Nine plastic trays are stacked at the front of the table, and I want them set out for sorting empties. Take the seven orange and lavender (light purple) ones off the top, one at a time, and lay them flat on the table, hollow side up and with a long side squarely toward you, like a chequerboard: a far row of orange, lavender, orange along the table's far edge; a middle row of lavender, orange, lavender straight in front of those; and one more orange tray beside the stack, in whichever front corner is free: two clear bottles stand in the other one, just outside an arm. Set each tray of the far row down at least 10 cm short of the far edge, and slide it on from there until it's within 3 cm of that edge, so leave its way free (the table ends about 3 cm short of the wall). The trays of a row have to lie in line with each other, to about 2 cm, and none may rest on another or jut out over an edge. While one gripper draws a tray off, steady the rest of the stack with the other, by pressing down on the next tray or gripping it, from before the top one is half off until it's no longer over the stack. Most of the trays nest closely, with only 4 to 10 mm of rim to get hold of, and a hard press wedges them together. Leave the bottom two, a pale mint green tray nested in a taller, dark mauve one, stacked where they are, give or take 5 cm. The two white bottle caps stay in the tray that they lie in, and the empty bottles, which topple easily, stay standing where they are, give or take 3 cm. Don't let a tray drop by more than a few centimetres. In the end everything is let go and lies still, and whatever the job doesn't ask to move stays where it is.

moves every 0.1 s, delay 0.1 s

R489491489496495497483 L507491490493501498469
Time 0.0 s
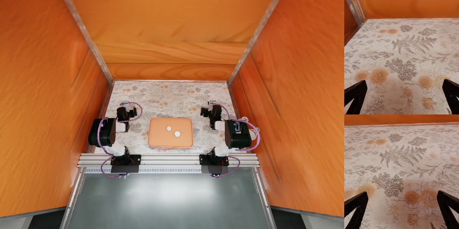C560 R576719395494548588600506504092 L419717394493541591600502507091

R478481478492489495483 L514482480487503496469
R465466464488482491467 L524468466478504493460
R455455456485476488475 L532461458471506490460
R447460449481472485469 L538479443460507488460
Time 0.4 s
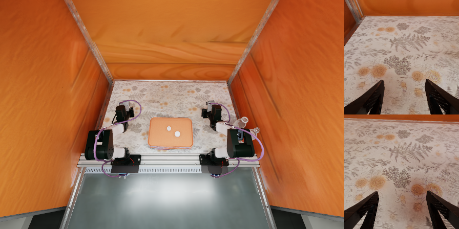C560 R568709388486554583599500516051 L424704389497549587600499504030

R445474441476471483481 L541502426449508487471
R444492434473471479482 L546522413442509486486
R447500432473472475491 L547524407441509485500
R449503434477472472495 L545519408444508486500
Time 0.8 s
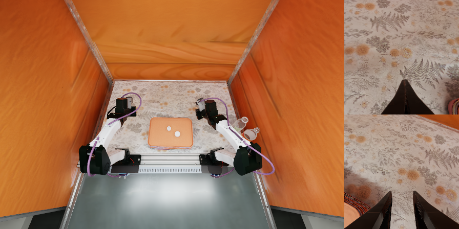C560 R545698373470571564586492550024 L438701373512579560599487497000

R452505438482473470500 L542516411447507486500
R456509439485474468500 L536511422453505488500
R461509439489475467500 L530504431460504489500
R466504438494476467500 L519498452473502492500
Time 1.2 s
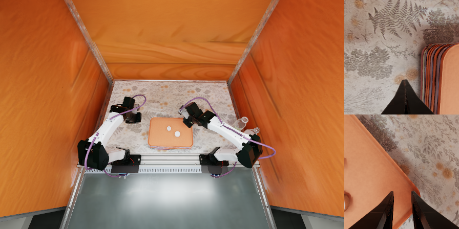C560 R525699356471585544563483575024 L448706355523594523597477497000

R470501438498476467500 L512495468483500494500
R476500438500477468500 L506494479490500496500
R480499440503479469500 L505494486493500497500
R488498450504483472500 L505494489494500498500
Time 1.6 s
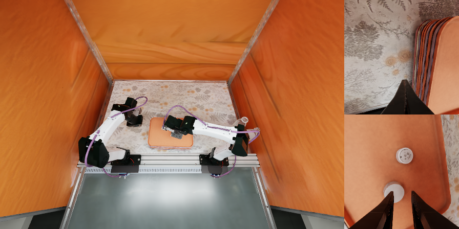C560 R505700331485593533523471593024 L451707347527596509596472500000

R493497459504486476500 L505494490495500498500
R505497480504494482500 L504495492496500498500
R513496494504499488500 L502498493497500499500
R517496502503502491500 L500499496
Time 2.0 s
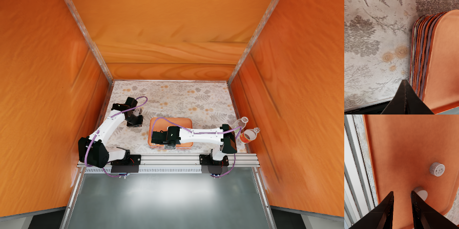C560 R500701320494594533505467594024 L452705346529595506596471501000

R514495503503503493500
R512495503502503495500
R510495504502502495500
R508497503502502496500
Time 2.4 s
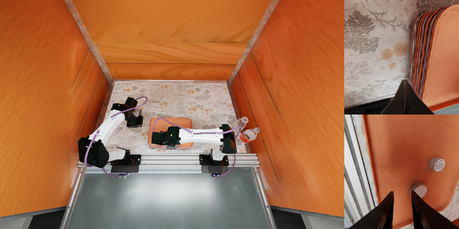C560 R502700320498594534504466594024 L452705345529596505596471502000

R506498502501501497500
R504500501
R502501501
hold
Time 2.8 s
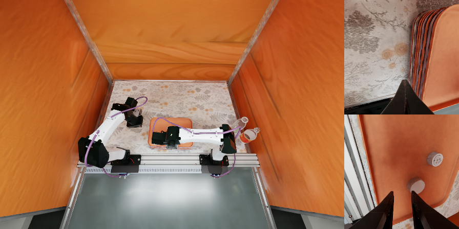C560 R504699321501593535504465593024 L452705345529596505596471502000

hold
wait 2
R497504492
R495508485
R492514476
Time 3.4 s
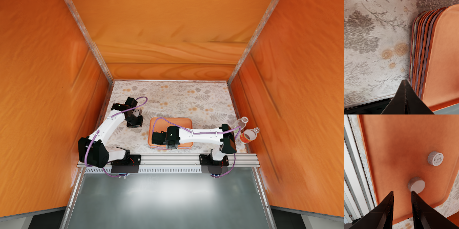C560 R503700320501593535504465593024 L452705345529596505596471502000

R491519470
R493522477500502500500
R495525487
R497524497500503502500
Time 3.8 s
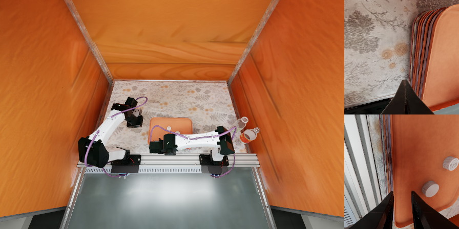C560 R501704312502593535503464593024 L452705345529596505596471502000

R497522501
R496518502
R495514503500500503500
R495511502
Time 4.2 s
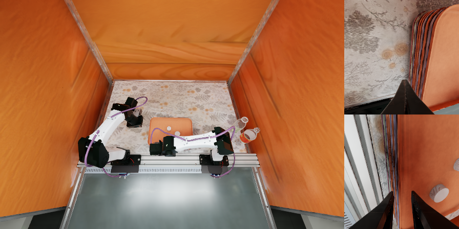C560 R502709312503593535504464593024 L452705345529596505596471502000

R496509501
R498508501
R499508501
R499508501
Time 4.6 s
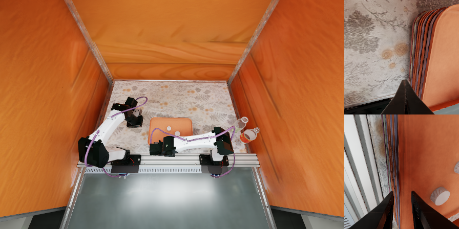C560 R501709312501593535504464593024 L452705345529596505596471502000

R499506501
R498503501
hold
hold
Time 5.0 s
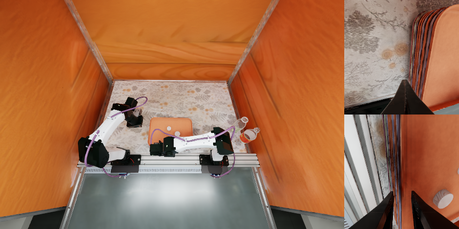C560 R500711312501593535505465593024 L452705345529596505596471502000

hold
hold
hold
hold
